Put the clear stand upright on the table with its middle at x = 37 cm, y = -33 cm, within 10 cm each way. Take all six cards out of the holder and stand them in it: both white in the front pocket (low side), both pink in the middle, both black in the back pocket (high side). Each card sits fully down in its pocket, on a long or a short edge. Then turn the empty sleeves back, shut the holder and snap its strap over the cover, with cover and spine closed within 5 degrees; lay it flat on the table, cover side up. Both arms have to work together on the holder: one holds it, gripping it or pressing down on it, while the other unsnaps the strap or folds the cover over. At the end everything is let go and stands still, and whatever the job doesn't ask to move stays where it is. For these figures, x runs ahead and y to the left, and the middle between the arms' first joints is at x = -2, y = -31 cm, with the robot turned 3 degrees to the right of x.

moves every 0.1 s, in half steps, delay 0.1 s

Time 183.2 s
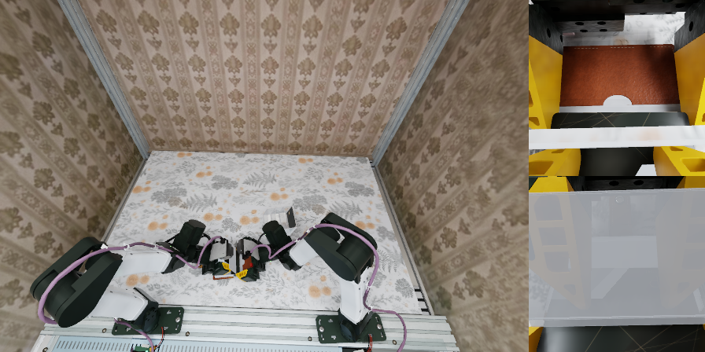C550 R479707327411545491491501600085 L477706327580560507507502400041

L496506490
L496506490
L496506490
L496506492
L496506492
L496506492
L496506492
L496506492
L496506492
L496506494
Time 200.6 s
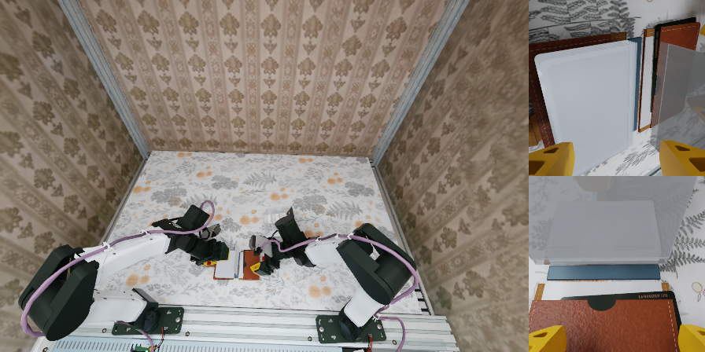C550 R493703328418557500501501600056 L469700325556583497583444495048

R494520500 L500532500
R494522500 L498526500
R498526502500504496500 L498520502
R500530502500504494500 L498514502
R500534504500504494500 L496514498
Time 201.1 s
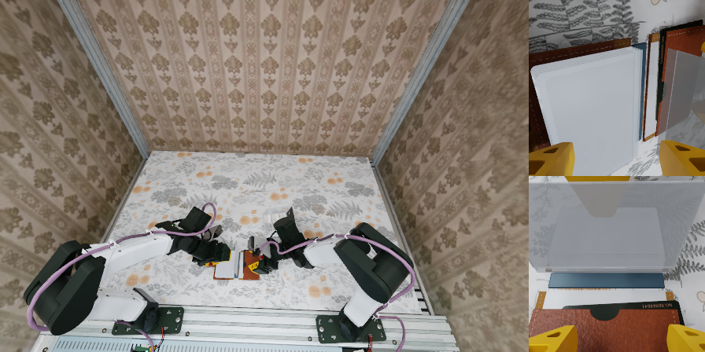C550 R491704328417556500501501600050 L470703325556583497582444494048

R500536504500504494500 L496514498
R502530504500504494500 L496514496
R502524504500504494500 L496514496
R500518506502504494500 L496514496
R502518506500504494500 L494514496
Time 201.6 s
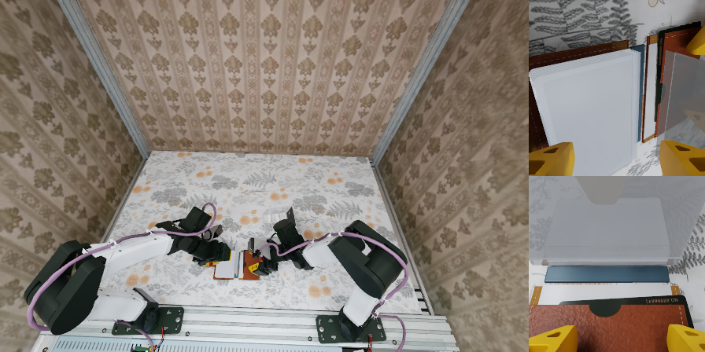C550 R491706328417556500501501600050 L470703326557582497582443494048

R502520504500504494500 L494514496
R502520504500504494500 L496512498
R502520504500504494500 L498508500
R504522504500504492500 L496508500
R504522502498504492500 L496508500
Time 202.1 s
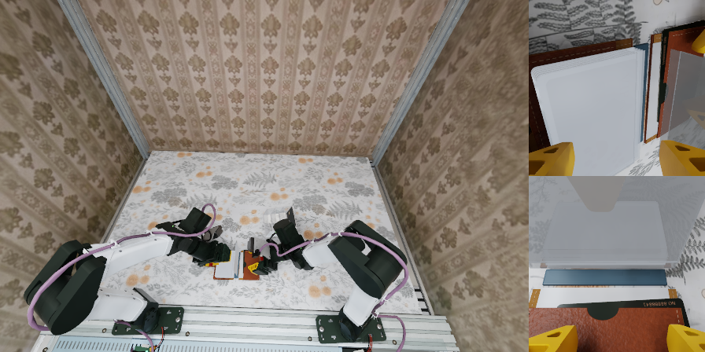C550 R491706328416555501501500600050 L469703325557582497582443495048

R504522502498504492500 L496510500
R504522502498504492500 L496510500
R504522502498502492500 L496510500
R504522502500502492500 L496508498
R504518502500502494500 L496510498
R502514504500502494500 L496508498
R502514502500502494500 L496506500
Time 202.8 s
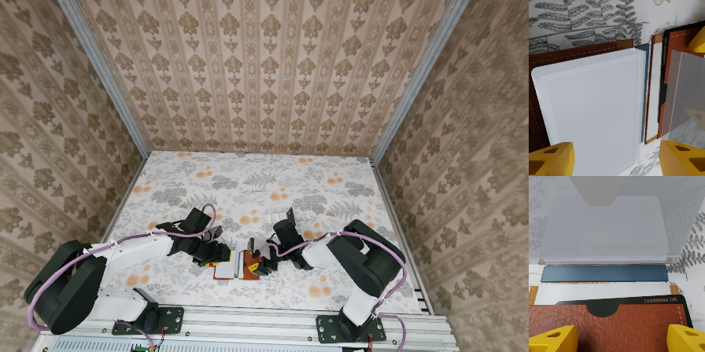C550 R491707328417556500501501600050 L470704325557582498582443495048

R502514502 L496508498
R502514502 L496508498
R502514502 L496506498
R502514502 L496508498
R502512502 L496508498
R502508502 L496506498
R502508502 L496506498
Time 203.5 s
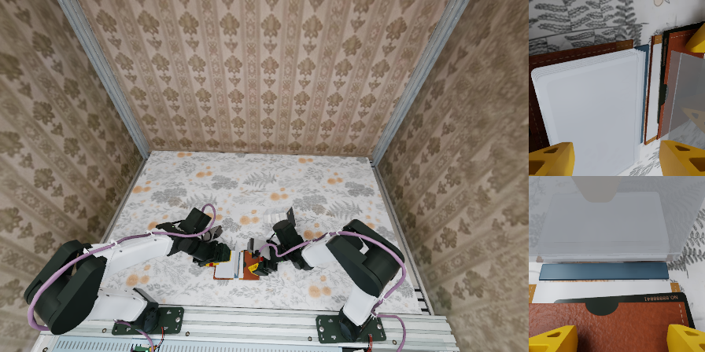C550 R491708328417556501501501600050 L470704325557582498582443495048

R502508502 L496508498
R502508502 L496506498
R502508502 L496506498
R502508502 L496506498
R502508502 L496506498
R502508502 L496508498
R502508502 L496506498
R502506502 L496506498
R502506500 L494506498
R510506498 L494506498
R518506495 L494506498
R524506493 L496506498
R530506493 L496506498
R534508488 L494506498
R540508488 L494506498
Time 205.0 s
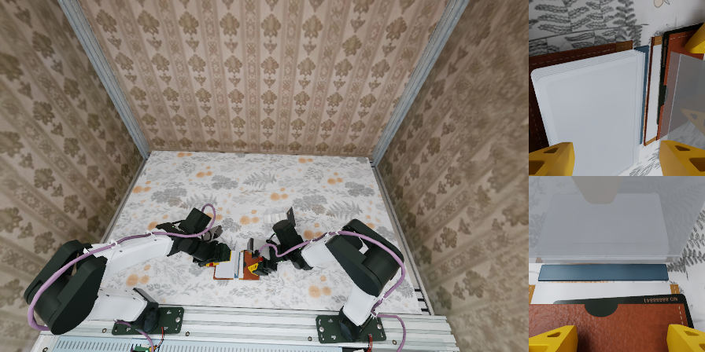C550 R491707328417556501501500600050 L470704325557582498582443496048

R541508486 L496506498
R541508486 L496506498
R541508484 L496506498
R539508484 L494506498
R533506484 L494506498
